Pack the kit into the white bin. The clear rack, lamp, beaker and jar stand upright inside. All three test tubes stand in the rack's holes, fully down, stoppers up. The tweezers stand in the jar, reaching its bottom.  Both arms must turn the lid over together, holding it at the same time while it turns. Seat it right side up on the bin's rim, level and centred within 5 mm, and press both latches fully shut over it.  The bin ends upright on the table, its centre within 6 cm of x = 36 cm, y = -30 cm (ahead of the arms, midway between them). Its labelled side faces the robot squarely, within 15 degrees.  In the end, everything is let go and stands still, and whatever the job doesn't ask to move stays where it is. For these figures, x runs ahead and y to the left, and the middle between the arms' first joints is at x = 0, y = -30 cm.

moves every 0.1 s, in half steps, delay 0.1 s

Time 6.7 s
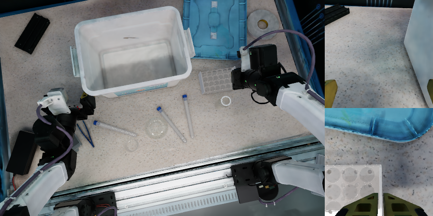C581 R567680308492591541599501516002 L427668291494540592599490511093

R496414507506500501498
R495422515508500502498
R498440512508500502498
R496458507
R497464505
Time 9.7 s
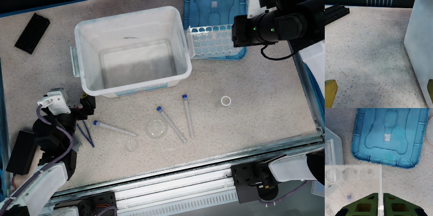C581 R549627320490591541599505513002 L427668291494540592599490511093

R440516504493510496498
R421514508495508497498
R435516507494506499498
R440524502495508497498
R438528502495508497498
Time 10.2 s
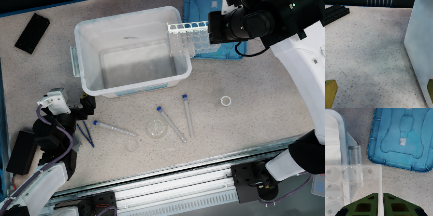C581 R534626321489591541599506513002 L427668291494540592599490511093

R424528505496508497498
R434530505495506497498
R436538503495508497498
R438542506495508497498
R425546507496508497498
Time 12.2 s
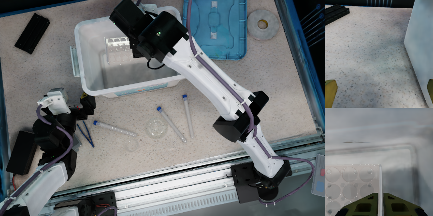C581 R487651323489589543599506513002 L427668291494540592599490511093

R467606514501508496498
R471608512501508496498
R480592510501506496498
R487590505499506494498
R493584505499506494498
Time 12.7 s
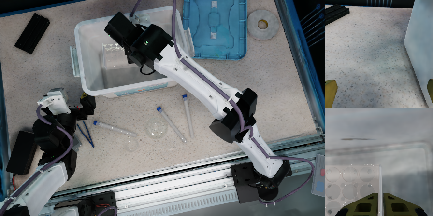C581 R483663323490589544599505512002 L427668291494540592599490511093

R495576503497506493498
R500576500497504493498
R498570502499504496498
R500570500497504495498
R498548502
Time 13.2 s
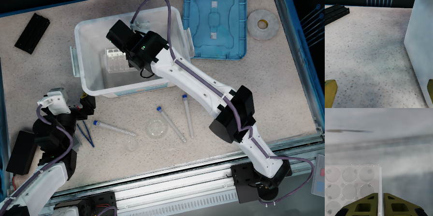C581 R484671323493590542599503511002 L427668291494540592599490511093

R495538503
R500544500498504498498
R503548496497504495498
R502544498499504496498
R502542498
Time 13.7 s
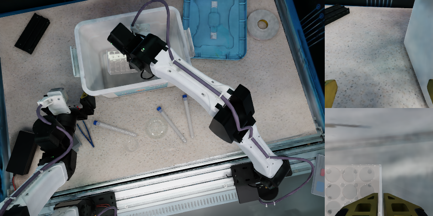C581 R483674323493590542599503511002 L427668291494540592599490511093

R502540498499504496498
R500534498
R500530500
R500530500
R500530500
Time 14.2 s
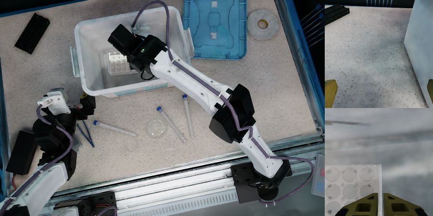C581 R484675323493590542599502511002 L427668291494540592599490511093

R502530498
R503528496
R503526496
R500518498
R500510500
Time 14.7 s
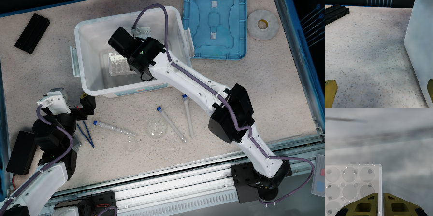C581 R484678323495590542600501510002 L427668291494540592599490511093

hold
hold
R500496500
R500496500
hold
hold
R500496500
R500496500
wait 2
R500496500500500500514
R500496500500500500513
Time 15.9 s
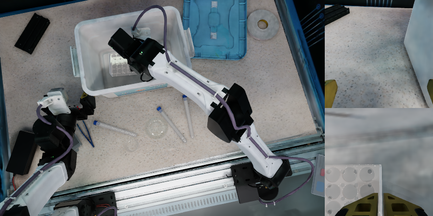C581 R484679323495591542600501509003 L427668291494540592599490511093

R500496500500500500510
hold
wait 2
R500486498 L511498476495510503500
R501476496 L522494453490522508500
R504466493 L542498433482530511500
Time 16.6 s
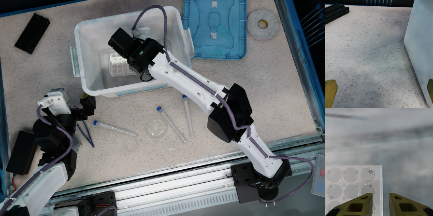C581 R483678323495590542600501509014 L427669289496541591599490509093

R509462487496500497500 L559502428478536510500
R511466486 L555518440476532507500
R509448486498500498500 L564540435466532505500
R509434486500500500500 L573550433460534504500
R507434485 L565540440465530503500
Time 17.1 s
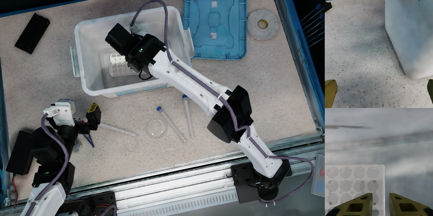C581 R483672323494590543600502510014 L435667279508549587600496493093

R520426482504500503500 L564522446473530505487
R535418477504500501500 L566504454478530508487
R548406473506500501500 L576486458482534509493
R553384478509498506500 L573474464486534509489
R563382480511498506500 L566472466488532510489
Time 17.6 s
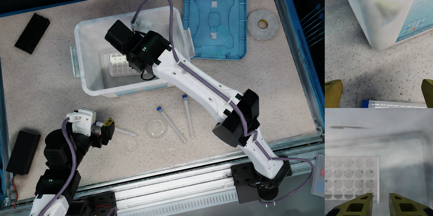C581 R486662319494590544600502510014 L450670270522562575596497474078

R569390483511498504500 L561476463489530512494
R551422490508498502500 L540484473492520511500
R558434497508498502500 L540480473492518511489
R572442498506498499500 L544474474492520511489
R589436494506498499500 L557466471494524511494
